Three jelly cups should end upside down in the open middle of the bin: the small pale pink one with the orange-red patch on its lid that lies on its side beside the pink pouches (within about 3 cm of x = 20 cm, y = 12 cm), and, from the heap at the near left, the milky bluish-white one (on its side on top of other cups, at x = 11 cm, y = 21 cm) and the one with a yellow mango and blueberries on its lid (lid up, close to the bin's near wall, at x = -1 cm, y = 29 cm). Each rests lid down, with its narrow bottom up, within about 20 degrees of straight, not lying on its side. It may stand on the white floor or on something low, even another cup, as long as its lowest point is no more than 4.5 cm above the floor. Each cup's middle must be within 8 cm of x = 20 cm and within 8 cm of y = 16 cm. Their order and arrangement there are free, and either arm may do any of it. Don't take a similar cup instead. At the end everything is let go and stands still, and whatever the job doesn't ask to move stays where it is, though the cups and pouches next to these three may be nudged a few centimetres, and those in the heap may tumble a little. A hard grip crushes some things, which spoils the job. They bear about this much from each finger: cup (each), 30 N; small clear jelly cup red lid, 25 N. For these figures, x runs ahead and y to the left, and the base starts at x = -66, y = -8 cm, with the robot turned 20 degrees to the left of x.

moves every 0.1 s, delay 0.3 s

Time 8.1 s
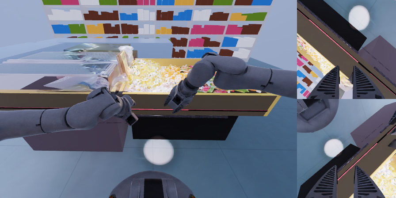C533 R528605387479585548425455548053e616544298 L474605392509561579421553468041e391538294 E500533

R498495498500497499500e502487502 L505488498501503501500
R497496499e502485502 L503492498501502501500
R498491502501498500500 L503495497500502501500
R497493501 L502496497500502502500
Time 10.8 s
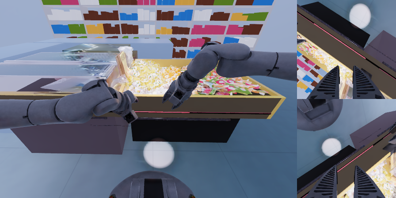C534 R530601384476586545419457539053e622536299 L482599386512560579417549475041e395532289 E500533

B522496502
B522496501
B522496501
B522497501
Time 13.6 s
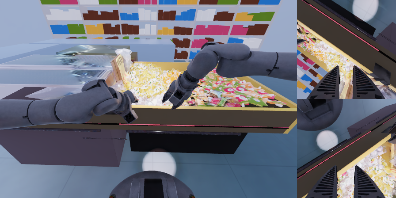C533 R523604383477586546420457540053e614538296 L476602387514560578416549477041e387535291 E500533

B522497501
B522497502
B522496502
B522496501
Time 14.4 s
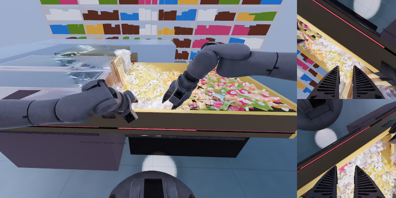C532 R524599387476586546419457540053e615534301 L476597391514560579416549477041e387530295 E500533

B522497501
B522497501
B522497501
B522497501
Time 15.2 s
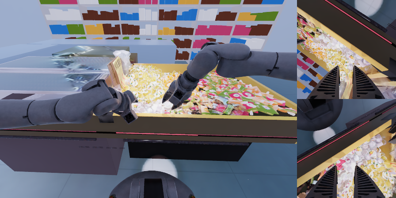C533 R528601390476586545419457540053e620536304 L481599393513560579416549476041e392532297 E500533

B522497501
B522497501
B522497501
B522497501
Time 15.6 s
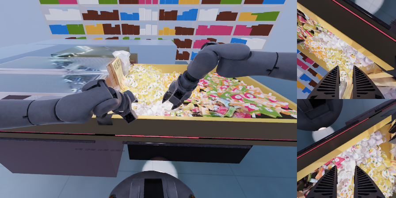C533 R522601385476586545419457540053e614535299 L474598388513560579416549476041e386531292 E500533

B522497502
B522496501
B522496501
B522496501
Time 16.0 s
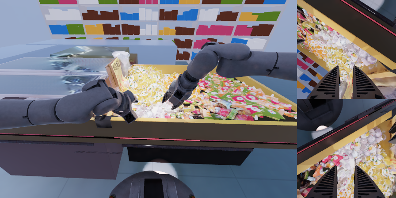C533 R525600387476586545419457540053e617534301 L477597390513560579416549476041e389530295 E500533

B522497501
B522497502
B522497502
B522497501
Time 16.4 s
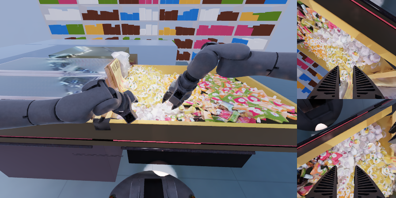C534 R526600385476586545419457540053e618535299 L479598389513560579416549476041e390531293 E500533

B522497501
B522497501
B522497501
B522496501
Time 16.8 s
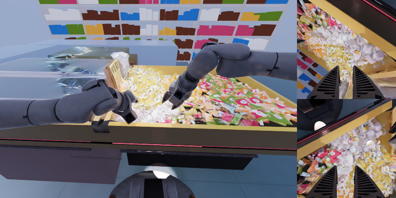C533 R528602389476586546419457540053e619537303 L480600393513560579416549476041e392533297 E500533

B522496501
B521496502
B521497501
B521497501
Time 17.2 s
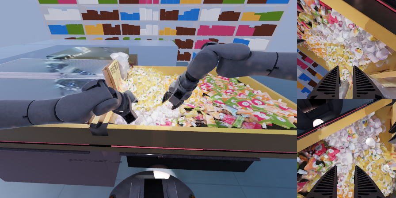C533 R521601383477586546420457540053e611536297 L473599387514560578416549477041e384532291 E500533

B522497501
B522497501
B522497501
B522496501
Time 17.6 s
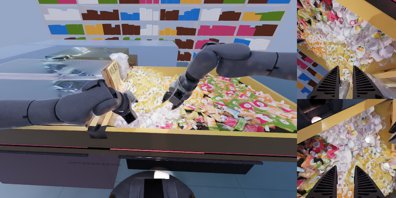C534 R524599388476586546419457540053e615533302 L477597392514560579416549477041e388530297 E500533

B522496501
B522496502
B522497502
B522497502
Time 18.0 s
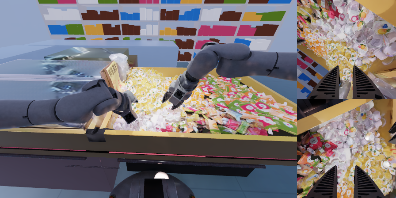C533 R528600387476586545419457540053e619535301 L480598390513560579416549476041e392531294 E500533

B522497501
B522497501
B522497501
B522497501
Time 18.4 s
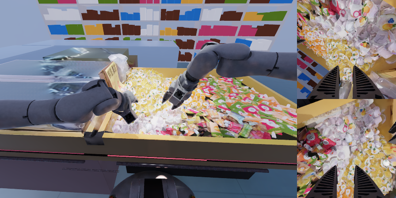C533 R526603388476586546419457540053e617538302 L478601392514560579416549477041e389534296 E500533

B522497501
B522496501
B517497501
B512497501
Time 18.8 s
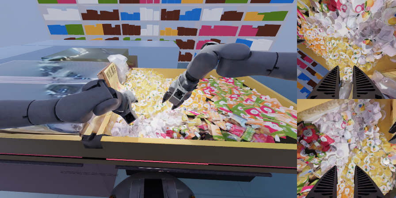C533 R526600388476586545419457539053e618535302 L478598391513560579416549476041e390531295 E500533

B507498501
hold
hold
hold
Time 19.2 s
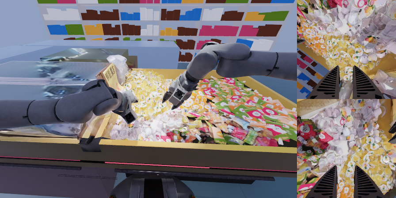C533 R524596385477586546420457541053e615531298 L477594389514560578416549477041e388527294 E500533

hold
R501512499499492497493
R502523498498485494493
R504529498498482493500
R503530498498482493500
R504531497498482492500
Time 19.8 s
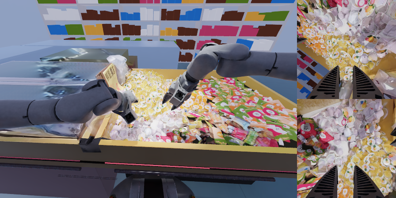C533 R525600384475587542414460533045e614531299 L477594389514560578416549477041e387527294 E500533

R503531497498481492500
R503531496497481493500
R504531496497481493500
R504531496497482493500
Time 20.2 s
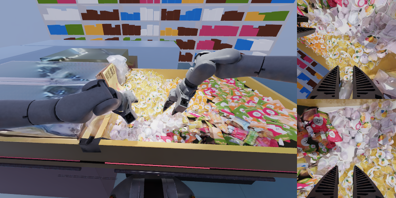C533 R526612384475591534405470510045e611532302 L477594389514560578416549477041e387527294 E500533

R503532496497482492500
R501520497498489495500
R501517496498490496500
R503520497498488496500
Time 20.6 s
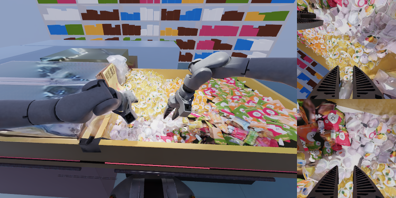C533 R528623383476594524403479486045e605534307 L477594389514560578416549477041e388527294 E500533

R503521496498488495500
R501514496499494497500
R501511497499495498500
R502512498499494497500
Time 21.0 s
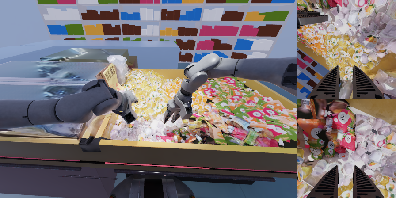C533 R529629382478596519405484472045e600535311 L477594389514560578416549477041e388527294 E500533

R502512497499494497500
R501510497499495498500
R502509498499496498500
R502509498499497498500
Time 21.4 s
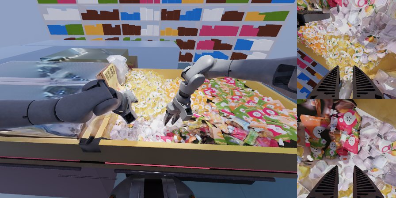C533 R529632381480596517407486466045e597536313 L477594389514560578416549477041e388527294 E500533

R502509498499497498500
R503508498499496498500
R502507498499497499500
R502506498
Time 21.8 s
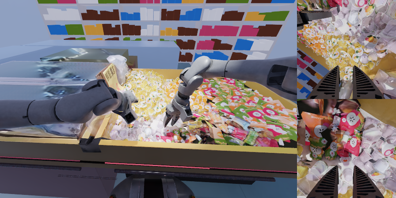C533 R529635381481597515409488461045e594536314 L477594389514560578416549477041e388527294 E500533

R502504499
R502503499
R502503499
R502503499
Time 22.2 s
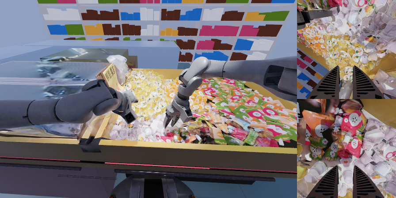C533 R529636381481597514409488459045e593537314 L477594389514560578416549477041e388527294 E500533

R501502499
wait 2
R499509500
R498515501
R496516502
R497510502500500500500
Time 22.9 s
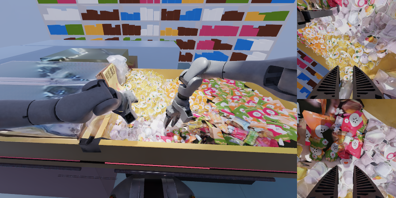C533 R530638381481597514410488459045e593537314 L477594389514560578416549477041e388527294 E500533

R497508502
R497508503
R497508502
R498506502
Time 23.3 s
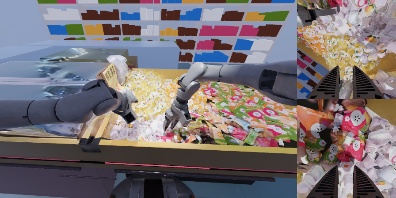C533 R529642381482597513410489459045e591540314 L477594389514560578416549477041e388527294 E500533

R498505502
R498505503
R498505503501499500500e498497502
R498505502e498497502
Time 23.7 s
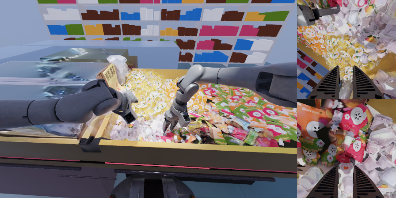C533 R529645381482597513410489458045e590541315 L477594389514560578416549477041e388527294 E500533

R497500505
R498500504
R498500503
R499499503
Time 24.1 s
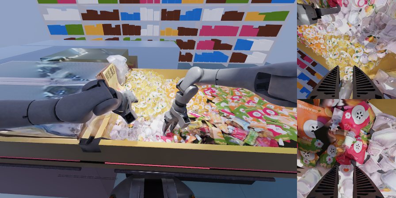C533 R528647381482597513410489458045e590540315 L477594389514560578416549477041e388527294 E500533

R499499502
R499499502
hold
hold
hold
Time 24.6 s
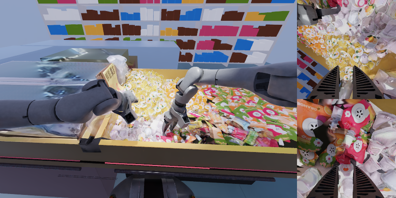C533 R528647381482597513410489458045e589540315 L477594389514560578416549477041e388527294 E500533

R500500501500500500495
R500500501500500500495
R500500500500500500495
R500500500500500500495
R500500500500500500495
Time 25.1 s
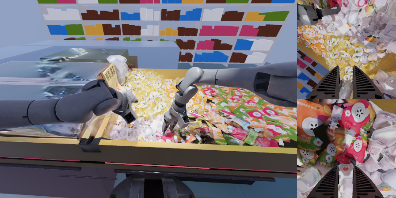C533 R528647382482597514410489458040e589540315 L477594389514560578416549477041e388527294 E500533

R500500500499500500495
R500500500499500500495
R500500499500500500495
R500501499500500500495
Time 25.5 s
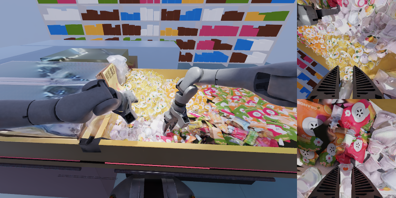C533 R528647382482597514410489458033e589540315 L477594389514560578416549477041e388527294 E500533

R500500500500500500495
hold
hold
R499501500500500500508
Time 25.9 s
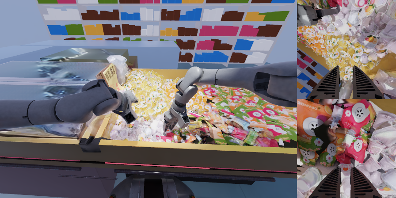C533 R528647382482597514410489458028e589540315 L477594389514560578416549477041e388527294 E500533

hold
hold
hold
hold
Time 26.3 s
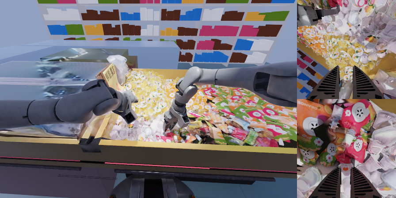C533 R528647382482597514410489457028e590540315 L477594389514560578416549477041e387526293 E500533

R501488499 L505500499498505499500
R502476498 L510501498495509498500
R503469500501499501500 L509498499494511498500
R501469501502499502500 L509498500494511498500
R499472500505497505500 L508498501494511498500
R496474500507495507500 L509499501494511498500
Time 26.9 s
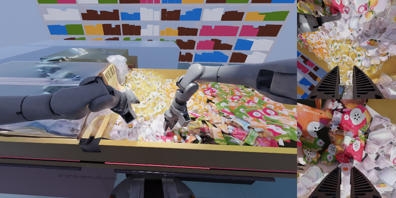C533 R528641381481597513410488458028e592538314 L481595387524565572415550483041e385523290 E500533

R495478501509494509500 L509498501494511498500
R493479501511493511500 L509499500494511498500
R492482499512492512500 L510498500494511498500
R492484498512492512500 L512499499494512497500
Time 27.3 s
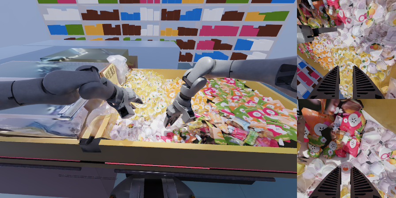C533 R527631380472594520414485451028e602535309 L486596386537570561415552492041e384518288 E500533

R492484497512492512500 L513499498494512497500
R492484497512492513500 L512499498493512497500
R492484498512492513500 L514498498493512497500
R493484498512492512500 L514498498494512498500
